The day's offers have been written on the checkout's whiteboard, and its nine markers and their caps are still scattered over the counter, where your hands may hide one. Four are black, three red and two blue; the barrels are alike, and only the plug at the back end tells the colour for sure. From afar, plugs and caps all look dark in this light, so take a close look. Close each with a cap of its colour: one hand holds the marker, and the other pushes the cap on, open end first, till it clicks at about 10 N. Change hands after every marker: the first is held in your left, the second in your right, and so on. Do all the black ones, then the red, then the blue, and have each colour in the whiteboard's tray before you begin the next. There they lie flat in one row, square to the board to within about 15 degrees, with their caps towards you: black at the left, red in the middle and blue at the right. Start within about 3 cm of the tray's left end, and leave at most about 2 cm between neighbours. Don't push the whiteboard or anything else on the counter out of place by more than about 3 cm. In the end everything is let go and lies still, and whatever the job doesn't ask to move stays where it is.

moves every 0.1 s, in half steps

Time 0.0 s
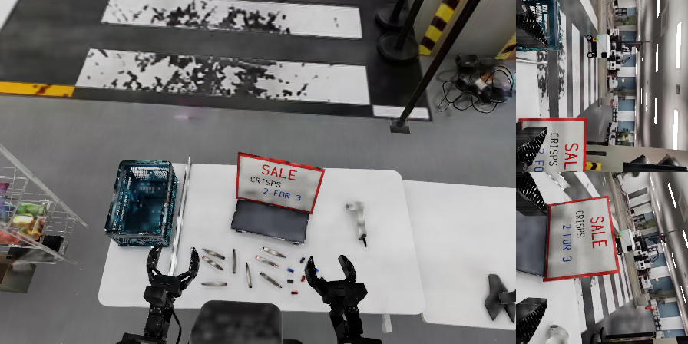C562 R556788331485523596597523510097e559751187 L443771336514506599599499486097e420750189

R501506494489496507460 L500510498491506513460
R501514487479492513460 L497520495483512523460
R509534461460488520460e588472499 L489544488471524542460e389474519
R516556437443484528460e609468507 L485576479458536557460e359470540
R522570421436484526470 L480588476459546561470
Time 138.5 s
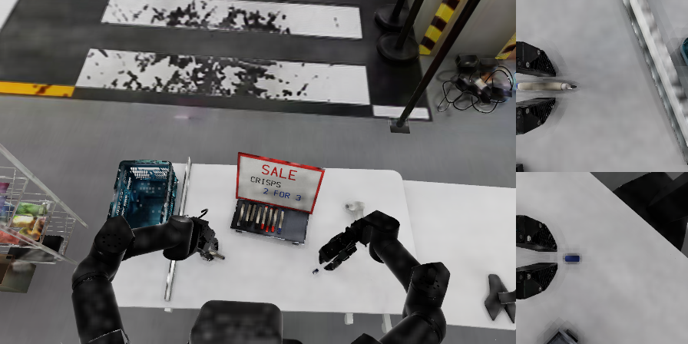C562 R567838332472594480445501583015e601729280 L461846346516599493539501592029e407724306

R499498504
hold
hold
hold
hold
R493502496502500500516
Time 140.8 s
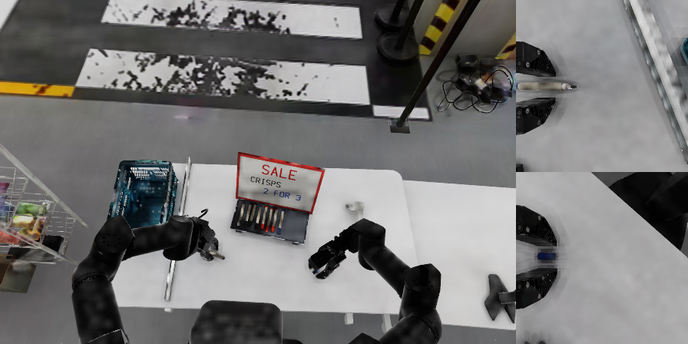C562 R559846328472594481444500583025e600733279 L461846345516598493540501592025e407724306

R500504500500500500470 L498500500500500498470
R500504500500500500480 L496502501500500500480
R501504498500500500491 L496502501500500502491
R501490498500500500491 L496488501500500502491
R501474498500500500491 L496474501502500500491
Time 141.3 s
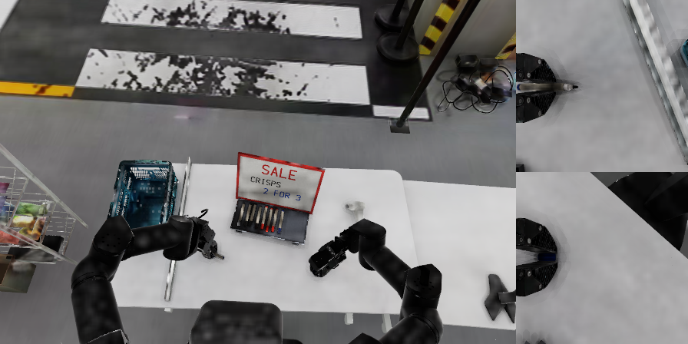C562 R559845327472594481444500583010e601732277 L461845345516599493539501592010e406723305

R489442498499520504491 L507438504504478493491
R474418504500540510491 L516414506505458486491e443454487
R452424497498554517491 L537410510505444476491
R427442489495564524491 L548420511506434472491
R415456481490564527491 L552432510503432468491
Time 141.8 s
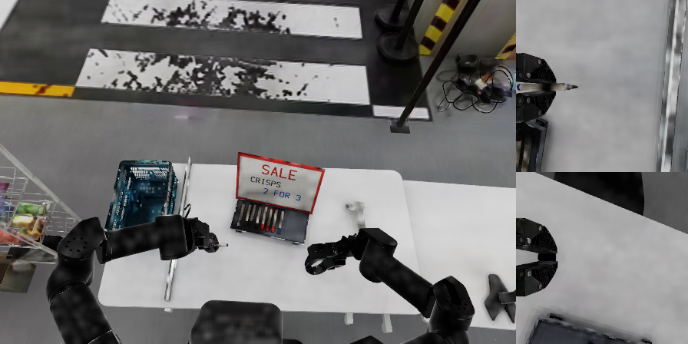C562 R550830327456590494481497598010e611724267 L465828348529595506498494600010e395717301

R413462480486564528491 L558438509500434465491
R412468484482562529491 L554444512495434464491
R409474483481560531491e503520468 L554450512493436461491
R408476487478558536491e497530470 L554454512492438457491
R408478485476556539491 L552458510489438455491
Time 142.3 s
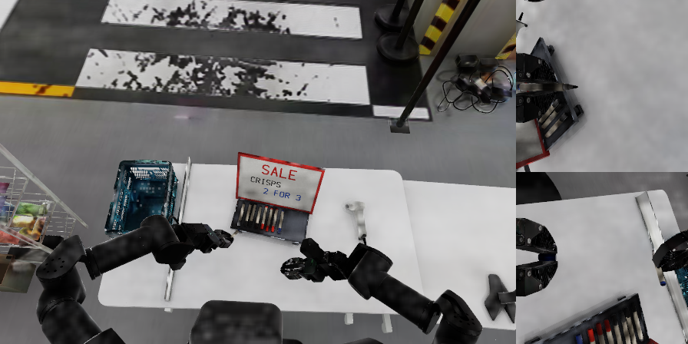C562 R525821324432572516542520589010e613728259 L480814350552581528437514576010e386726290

R412482493474554539491 L551464506486442452491
R410482493472550544491 L550466504484444450491
R414484500470548546491 L547474497479446447491
R421486505468546547491 L548476493481450445491e495558437
R438486517470538546491 L533492482480456449491e499558435
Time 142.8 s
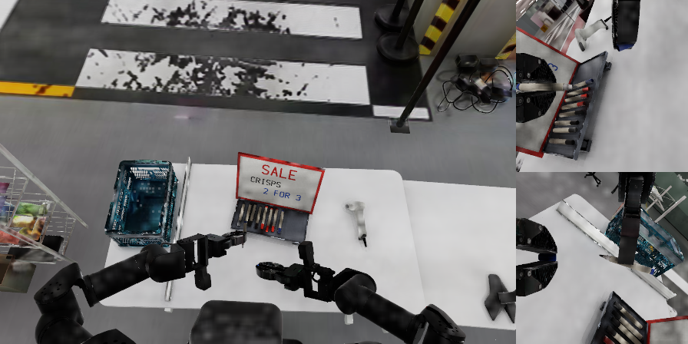C562 R502816324418547533557562554010e609738254 L493807350566559546425557534010e383738277

R453486528472534544491 L529500468478460450491
R478490530483520525491e477534489 L518504473489478470491
R493492522496506507491e487516497 L508508475496494491491
R502494518 L501498494
R500498508 L500496500
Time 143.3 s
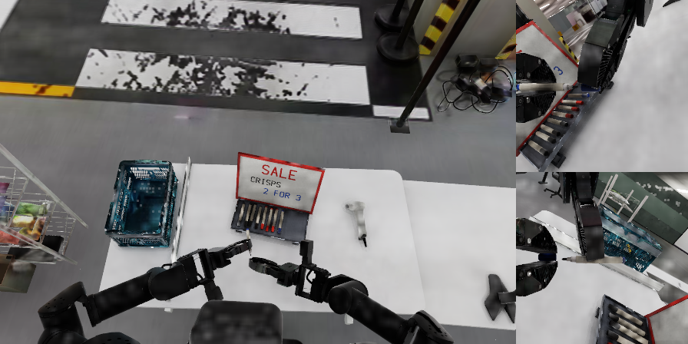C562 R498813329416537539552575540010e604744252 L496808344570551550433572519010e383744269

L497496505
L497496505
R501500504 L497496505
R501500504 L497496505
L499498502
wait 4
R501498504
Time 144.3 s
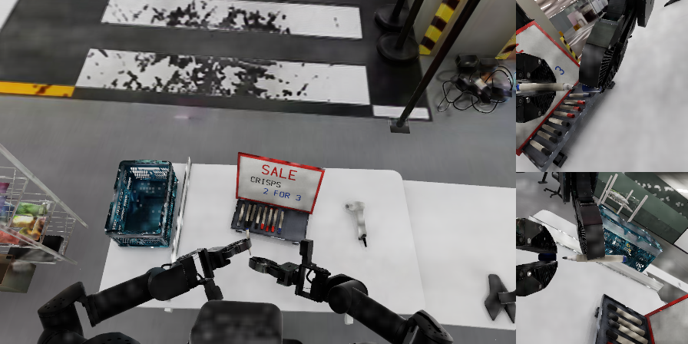C562 R498814329416537539552575540010e604745252 L496807345569551551433572519010e383744269

R502498508
R501496512
R499494513
R496490519
R496488526
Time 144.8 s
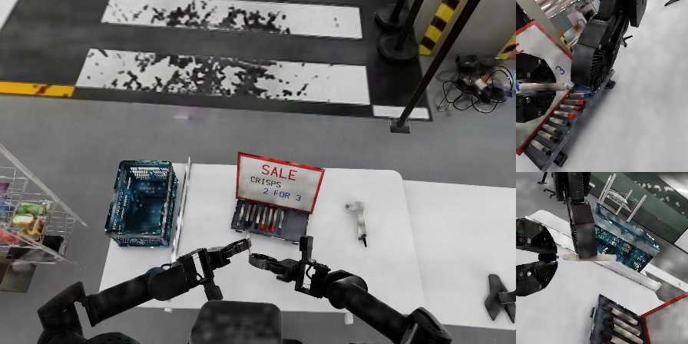C562 R498812332416537539552576540010e604745254 L496807345569551551433572519010e383744269

R494484536
R494482543
R494484536
R498484533 L504502493
R500486527 L507502488
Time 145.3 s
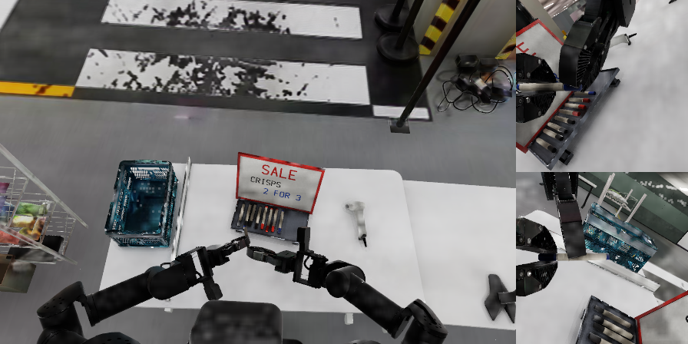C562 R496810338415538537552576540010e602745258 L495807347568551553433571519010e383744269

R503488522 L511504485
R504490517 L510504483
R504490517 L510504483
R504490517 L510504483
R504490517 L510504483
R504490517 L510504483
R504490517 L510504483
R504490517 L510504483
R504490517 L510504483
R504490517 L510504483
R504490517 L510504483
R504490517 L510504483
R506498501502504500507 L510504483498504499521
R510504483 L510504483498504499521
R508504484 L502500481498502499517
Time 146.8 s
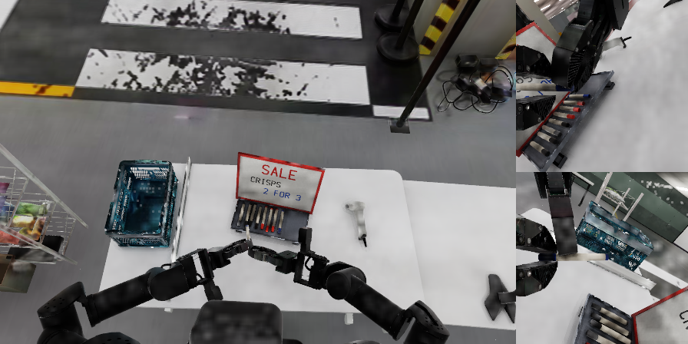C562 R497810338416538539553575539010e602745258 L496807344570551550434572520025e382743269

R501504487 L484490494500498500507
R502502501495502495500 L463476484499500502500
R510504506491506488500 L449462477497504503500
R542508537480516468500 L427472470486514510500
R571514565469526450500 L413484465479522515500
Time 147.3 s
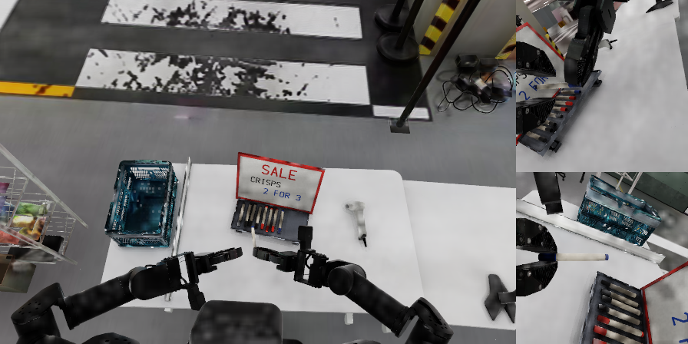C562 R502815339425553539565571527010e604743258 L487803335571556542433572518029e374734266

R587512588473530447500 L404502476478526518500
R588518592475530448500 L406522477476526518500
R591540589473532447500 L400538485474526519500
R590548589475534446500 L402544487474526519500
R562562561481528457500e422526560 L412546493474526519500
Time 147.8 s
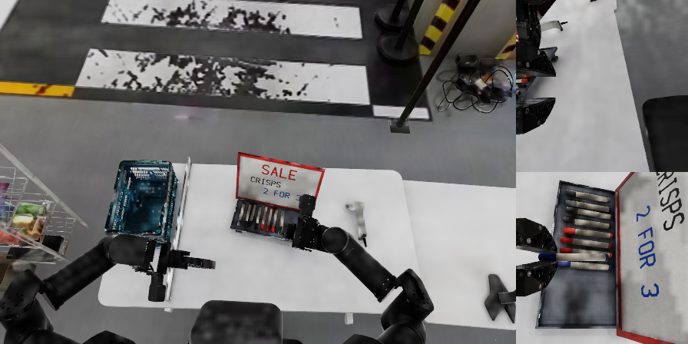C562 R526824360474590535594532488010e594742276 L464810325568573506427566520029e371724271

R536570537486522468500e425530541 L422544494474524519500
R515562511490512484500 L448528504480516513500
R505542503497504495500 L472514511490508509500
R505522503 L486506512497504505500e516510515
R500514500 L493502512
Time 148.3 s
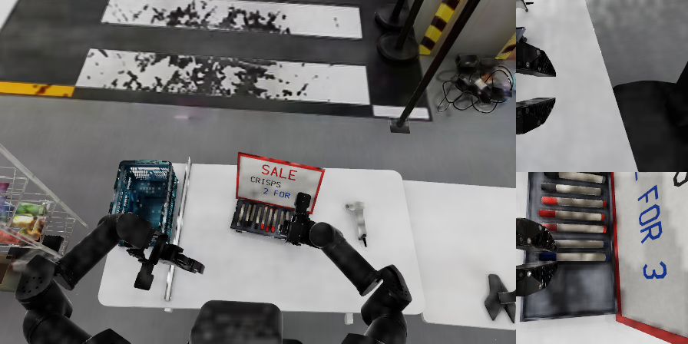C562 R531836365490594531596517477010e583747281 L454816322559579483424561522029e379727282

R500508500 L497498511
R502504500 L498498509
L498500509
L496500509
L498500507
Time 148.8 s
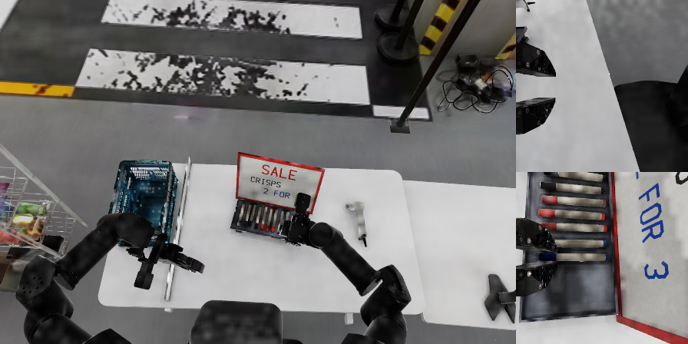C562 R530836365490594531596517477010e583747282 L454816323559579484424561522029e379727282

L499500504
hold
hold
hold
R500500500500500500514
hold
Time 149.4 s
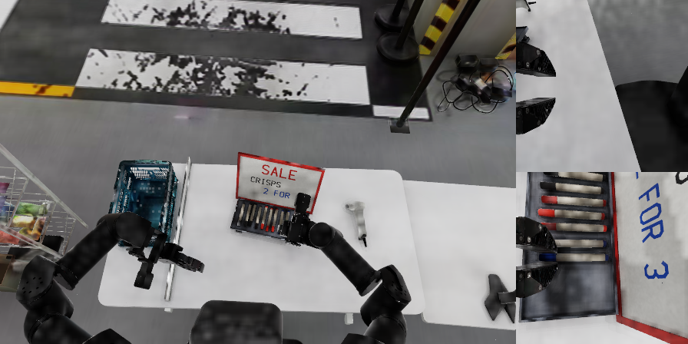C562 R531836365490594531596517477016e584746281 L453816324559579484424561522029e379727282

R501484496
R501468494500500500495
R508428463501490504492
R517394432499478506493
R530416404498470507500
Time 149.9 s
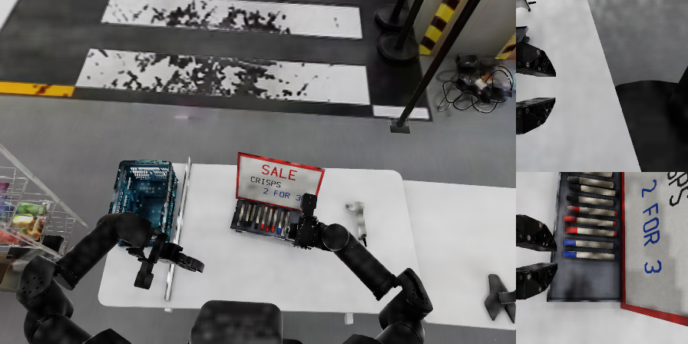C562 R534822355485594529597520486015e595742275 L453816324559579484424561522029e379727282

R529450388498466511500
R524486404498472507500e558474441
R516496439499480504500e530486462
R500498473499490504500
R502500491
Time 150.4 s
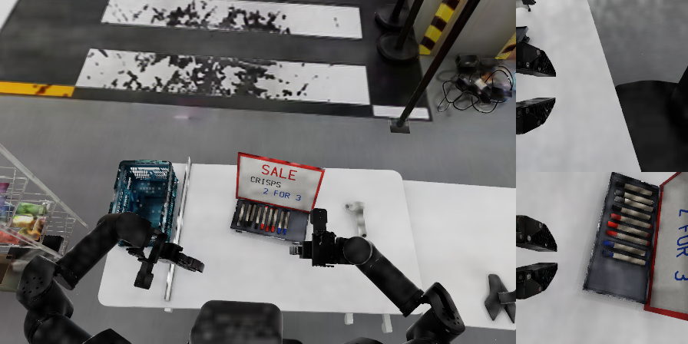C562 R538818339476594525597524503015e606736265 L453816324559579484424561522029e379727282

hold
hold
hold
hold
hold
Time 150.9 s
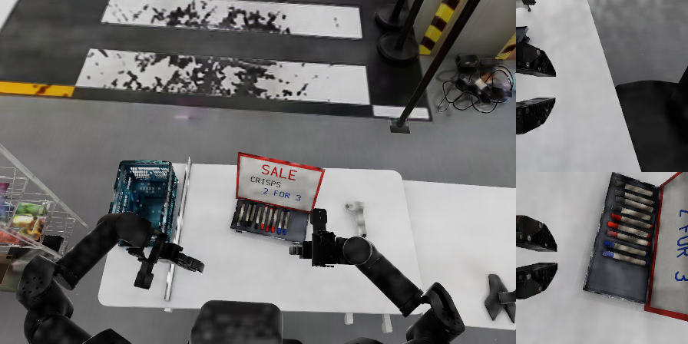C562 R538818339476594525597524503015e606736265 L453816324559579484424561522029e379727282

hold
hold
hold
hold
hold
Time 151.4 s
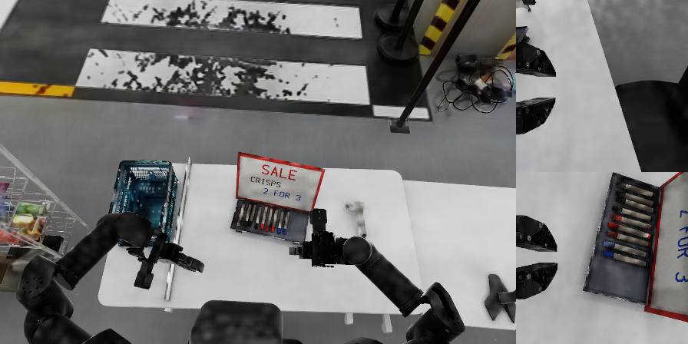C562 R538818339475594525597524503015e606736265 L453816324559579484424561522029e379727282

hold
hold
hold
hold
hold
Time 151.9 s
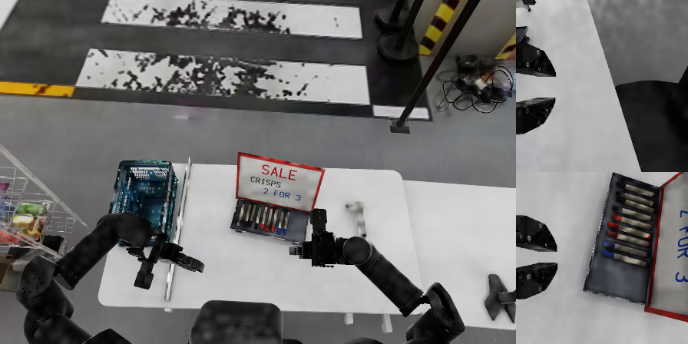C562 R538818339475594525597525503015e606736265 L453816324559579484424561522029e379727282

done
